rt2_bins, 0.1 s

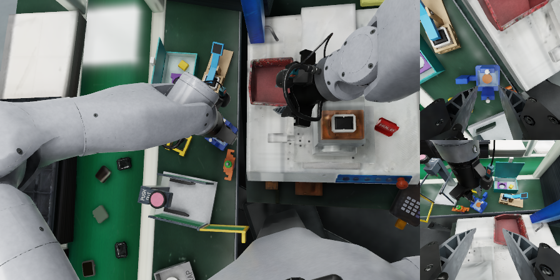R 308 -97 155, 24 52 -82, 91 -42 0, 48. L 311 64 41, 0 -1 -100, -82 -58 0, 37. Camera 136 -40 829, 20 15 -97, -31 -93 -21

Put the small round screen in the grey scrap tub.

0 128 128 128 128 128 128 102 128 128 120 128 128 128 145
